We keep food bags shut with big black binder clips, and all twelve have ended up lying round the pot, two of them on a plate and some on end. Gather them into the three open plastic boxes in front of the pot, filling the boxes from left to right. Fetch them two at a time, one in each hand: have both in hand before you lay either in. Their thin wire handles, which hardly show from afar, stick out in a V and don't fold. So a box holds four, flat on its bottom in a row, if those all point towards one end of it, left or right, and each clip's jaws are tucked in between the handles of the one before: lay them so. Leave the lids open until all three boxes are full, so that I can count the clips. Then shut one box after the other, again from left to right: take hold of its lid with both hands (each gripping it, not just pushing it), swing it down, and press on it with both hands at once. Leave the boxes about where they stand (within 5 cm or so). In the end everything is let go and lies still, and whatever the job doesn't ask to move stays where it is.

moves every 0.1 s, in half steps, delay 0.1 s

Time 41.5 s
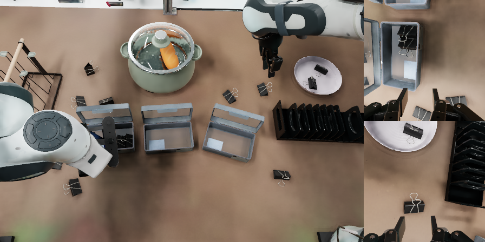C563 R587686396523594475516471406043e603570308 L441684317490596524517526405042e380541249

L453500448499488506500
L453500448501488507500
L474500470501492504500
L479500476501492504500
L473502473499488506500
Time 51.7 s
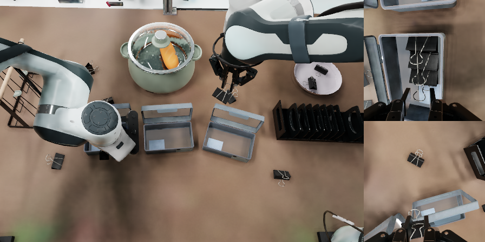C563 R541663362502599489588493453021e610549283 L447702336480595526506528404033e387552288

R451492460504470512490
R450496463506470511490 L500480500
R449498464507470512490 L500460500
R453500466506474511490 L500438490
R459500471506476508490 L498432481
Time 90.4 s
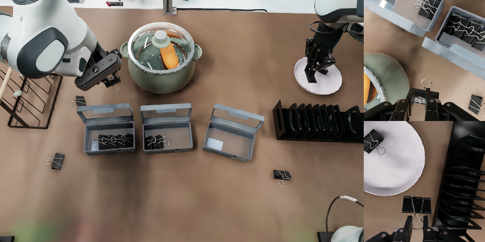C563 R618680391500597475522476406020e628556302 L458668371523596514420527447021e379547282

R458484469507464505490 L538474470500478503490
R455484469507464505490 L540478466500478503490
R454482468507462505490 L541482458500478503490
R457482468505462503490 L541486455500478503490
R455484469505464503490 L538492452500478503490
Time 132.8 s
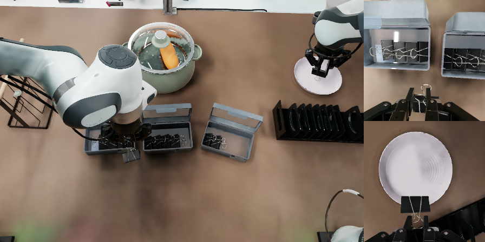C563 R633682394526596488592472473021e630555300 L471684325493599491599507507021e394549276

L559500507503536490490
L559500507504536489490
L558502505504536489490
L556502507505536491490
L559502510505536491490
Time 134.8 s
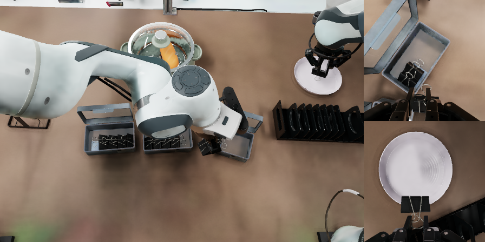C563 R633682394526596488592472473020e630555300 L535684329527596509521503402021e416570292

L561508506515534496490
L535508506509520498490
L527508502509520498490
L529504505516530498490
L525504503510518497490
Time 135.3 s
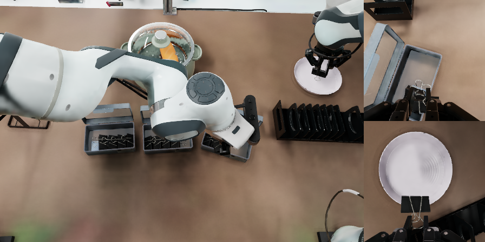C563 R633682394526596488592472473020e630555300 L546685330533594512495515401021e420576293

L518508501509518498490
L518504504516530498490
L524506501515528496490
L521510501512520499490
L518506504510516500490
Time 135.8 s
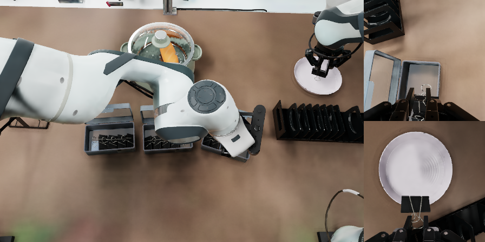C563 R633682394526596488592472473020e630555300 L551686330538592514477524406021e422579294

L511502501506508501490
L510504503503504500490
L512506503503504500490
L517506502503506500490
L514506499
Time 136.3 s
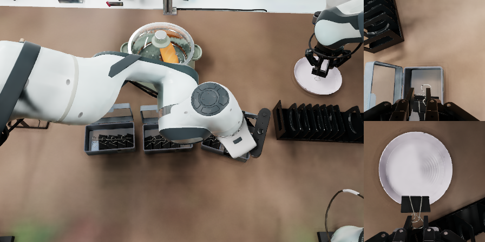C563 R633682394526596488592472473020e630555300 L554686330539591515470528409021e424581295

L506506501
L501504502
L500504500
L500504500
L500504500
L500504500
hold
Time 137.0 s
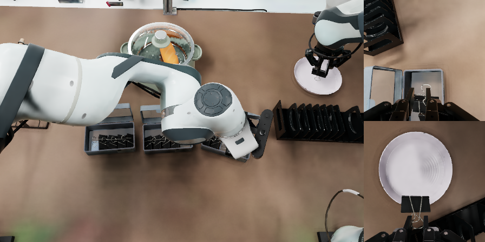C563 R633682394526596488592472473020e630555300 L555686330539591515469528409021e425583295

hold
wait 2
L504514505
L508528507
L508538507
L507536505500500497490
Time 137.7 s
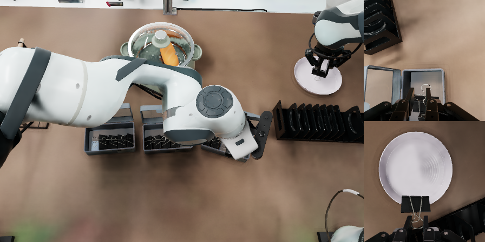C563 R633682394526596488592472473020e630555300 L556690331539591515469528409021e426585295

L499532506
L495530504
L494526502
L494522502
R485496481498496501490 L491518502
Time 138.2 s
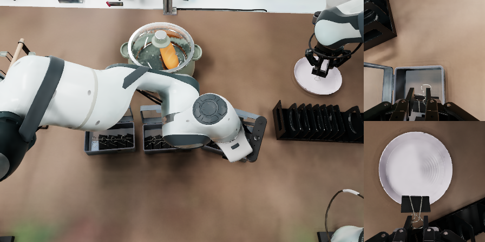C563 R633682394526596488592472473020e630554300 L555699332539591515469529409021e428590297

R472494464498494501490 L490516503
R459490448498486501490 L487510503
R458492449498478501490 L485506504
R459494448498474501490 L491502502499500498514
R461494447498472501490 L494504499500500500512
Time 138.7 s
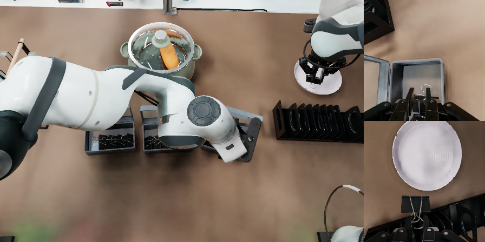C563 R623680382527596490595472489020e629550291 L553702333540590516469529409021e427590297

R461492447497472502490 L496504498500500500512
R459494448496472501490 L499502498500500500505
R459494448496472501490
R458496447497472500490
R461496447497472500490 L499480498
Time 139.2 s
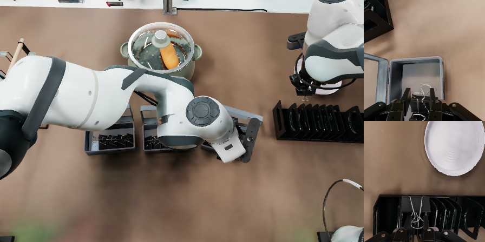C563 R612679368529596494595473516020e627545281 L552702333540590516469529409032e427589297

R461496447496472501490 L499460498
R463498453496476501490 L493440491
R464498454497478500490 L488434484
R474500467498484501490 L489452483
R472500464498480501490 L471464490498500501515
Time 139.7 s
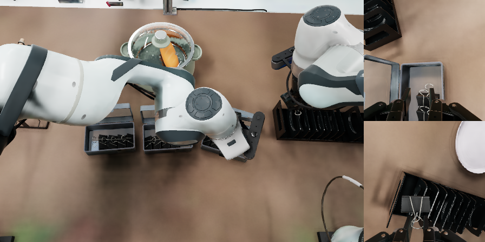C563 R603678356530595498589473536020e626543272 L552689331540590516470530409032e423582296

R465500456496474501490 L454472493498498501515
R454502442494472499490 L437470501497496502512
R457502445494474499490 L434474504495496504500
R462504449496474498490 L435486505494496505500
R459506448496472498490 L434488506494494505500
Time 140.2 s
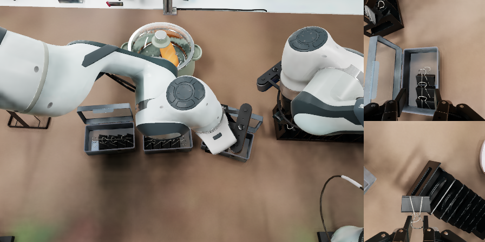C563 R593679344531595502577474558020e626541265 L539682332537591516472527408047e414571294

R457508445496472498490 L434484506495494504500
R458506449494474499490 L434484506494496505500
R456506451493474498490 L435488508494494505500
R454506452493474498490 L436488510495494507500
R448508457495474497490 L435486505497494505500
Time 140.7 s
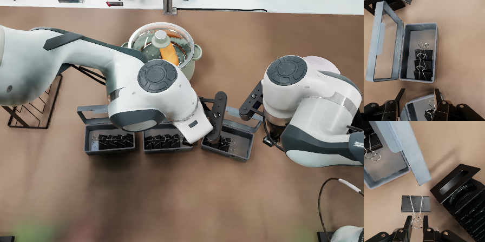C563 R581681329533594506556475579020e624541261 L520678336532594514477522405047e403561293

R444508465495472497490 L435484505494494505500
R445508482493472495490 L432486508494494505500
R452504497493474495490 L435488508495494507500
R463504509493474495490 L438488506497494505500
R472504509493474495490 L438488506495494507500
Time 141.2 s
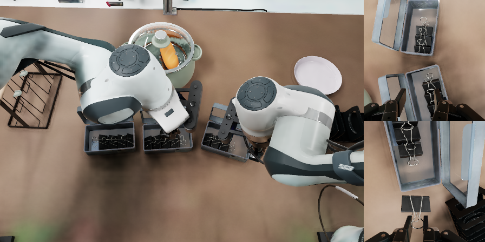C563 R569682324534593510535477591020e620542264 L505675338527596512482517403047e395555289

R476502511495478497490 L431490509495494507500
R476502514495480497490 L429488510495494507500
R477502513495482497490 L437490507495494504500
R482502509498490497490 L438492508495494504500
R488500507 L435494511497494505500
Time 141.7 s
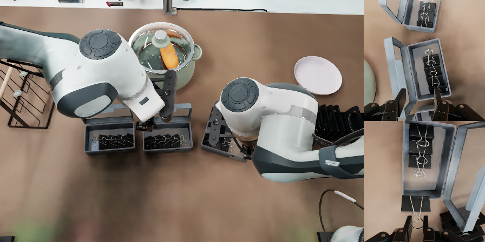C563 R563683327535593513516480597020e617543269 L488672341521597510488513402047e388549282

R491502505499498498490 L436492510495494507500
R494502502 L439492507495494507500
L441496509497494505500
L436498512497494505500
L436498510497494505500
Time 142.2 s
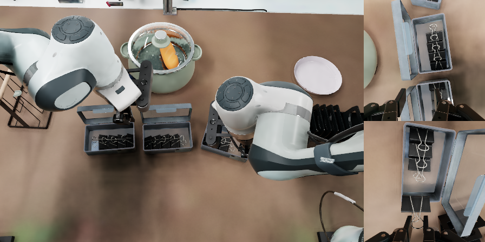C563 R562683328535593513515481597020e616544271 L471671345515598508494509401047e384545274

L436496510497494505500
L435496511497494505500
L435498511497494505500
L437498511497494505500
L438498508497494505500
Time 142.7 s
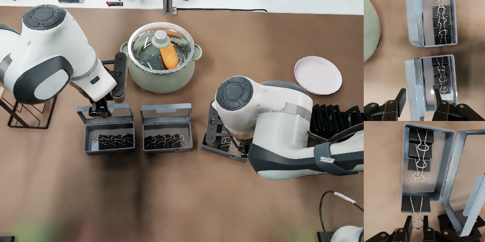C563 R562683328536593513515481597020e616544271 L453670349510599507500507400047e381543268

L441498509497494505500
L462498504
L476500501497496502500
L476500501497494505500
L469498506498494507500
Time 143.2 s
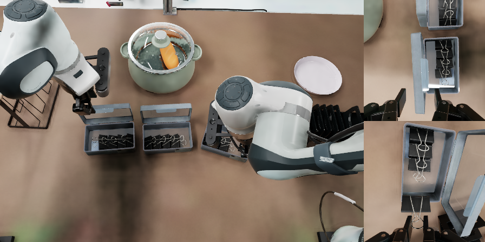C563 R561683328536593513515481597020e616544271 L442670351506600505505504400047e380542265

L474498505498494507500
L478500502498494504500
L480498503
L483498501500498503500
L486500498
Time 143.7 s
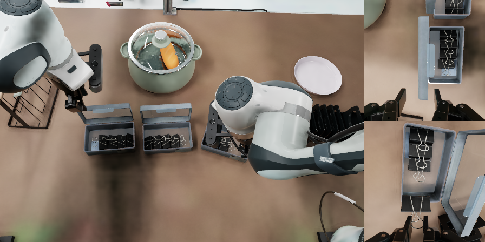C563 R561683328536593513515481597020e616544271 L436670352502600504510504401047e380542264

L486500501497498502500
L484500502
L487500503
L496500498
hold
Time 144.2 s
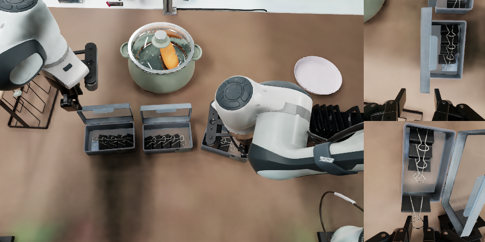C563 R561683328536593513515481597020e616544271 L433670353500600503511503401047e379542264

hold
hold
hold
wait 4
R500512503500498500490
R499522508500496500490
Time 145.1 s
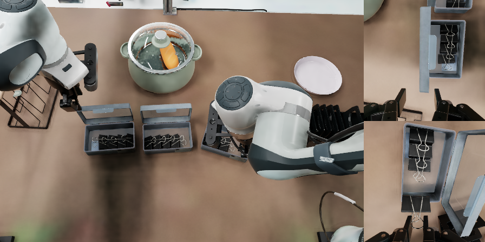C563 R562683328536593513514481597020e615544272 L433670352500600503511503401047e379542264

R498528514498494501490
R499526518
R497524515500496500490
R493526511
R489526506
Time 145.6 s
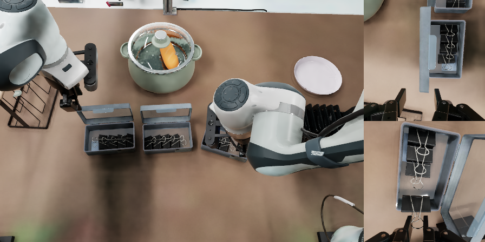C563 R561691331535593513511482598020e613547277 L433670352500600503511502401047e379542264

R488524507502500503490
R487524506503500508490
R491528505504500512490
R500528500506500518490
R506528498509500524490
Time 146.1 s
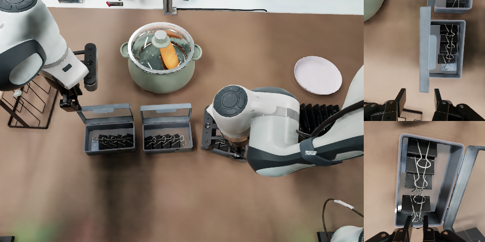C563 R558697332529594515512481597020e611548281 L433670352500600503511502401047e379542264

R509524498508498527490
R507520499508498527490
R501518502507500522490
R496516501506500518490
R496508501505500509514
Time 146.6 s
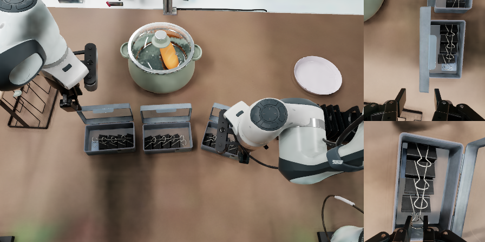C563 R559703332509597521516478596020e614547281 L433670352500600503511502401047e379542264

R497504500501500502514
R499500498500500500514
R498500497500500500507
hold
hold
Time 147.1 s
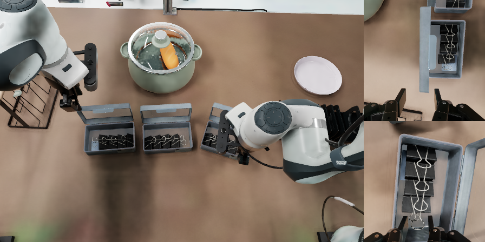C563 R558703332507597522517477596034e615547281 L433670352500600503511502401047e379542264

R499480498
R499460498
R499430488
R495418478
R474432483498500501515
R457452493498498501515
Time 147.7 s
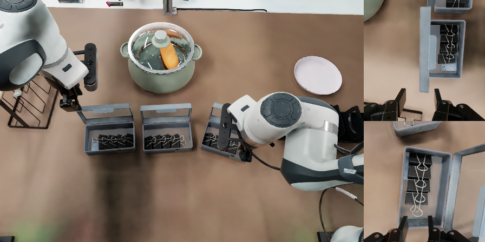C563 R556689330506597523517477596034e619543269 L433670352500600503511502401047e379542264

R444474506495496504513
R442474513495496507500
R440476511493494508500
R439480510493494508500
R439482513495494509500
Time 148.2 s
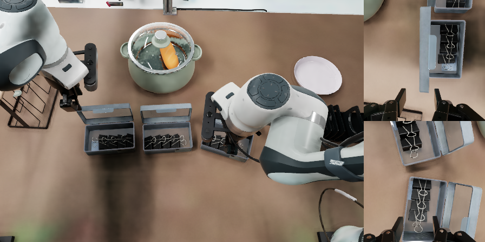C563 R541681332499598520514481597048e618543268 L433670352500600503511502401047e379542264

R438482516495494509500
R437482514495494509500
R436482515495492509500
R438484516495492509500
R438486516495494509500
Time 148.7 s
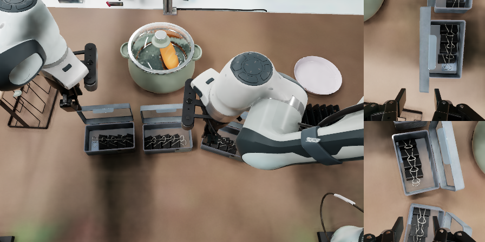C563 R525676336489598515509486599048e614545274 L433670352500600503511502401047e379542264

R437486517495494509500
R436488520495492509500
R436488520495492509500
R436490520495494509500
R436490520495494509500
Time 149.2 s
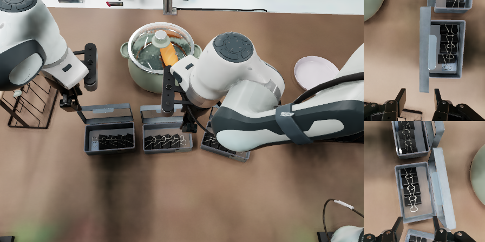C563 R508673341479597511504490599048e609550283 L433670352500600503511502401047e379542264

R438492521495494509500
R436494522496494511500
R436496522496492511500
R436496522496492511500
R437496524496494511500
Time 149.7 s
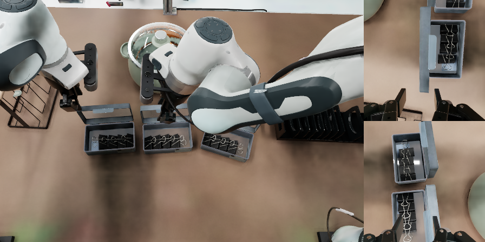C563 R490671348468595505499494600048e603557293 L433670352500600503511502401047e379542264

R437496524496494511500
R441498521495492509500
R463498514497496505500
R473498511498496507500
R472496507499494508500
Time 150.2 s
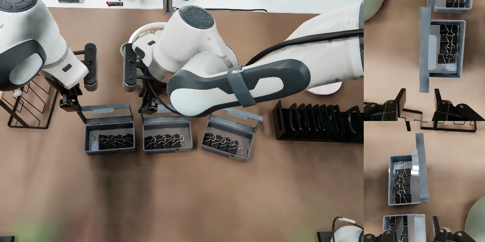C563 R478671353462592502495496600048e599565301 L433670352500600503511502401047e379542264

R467500510497494512500
R471502512496494511500
R478498507497494510500
R479496506498494507500
R482496504498496507500
